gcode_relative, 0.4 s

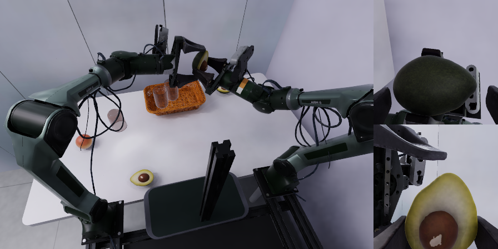R 304 -94 357, 71 69 14, 69 -72 4, 64. L 298 -73 374, 7 -98 -18, 0 -18 98, 99. Camera -202 70 727, 60 -13 -79, -22 -98 0

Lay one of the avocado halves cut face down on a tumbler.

T1 G91 G1 X0.0 Y0.0 Z0.0 A0.0 B0.0 C0.0 S57.8
T2 G91 G1 X0.6 Y-11.3 Z-2.1 A-0.2 B0.2 C-0.1 S99.4
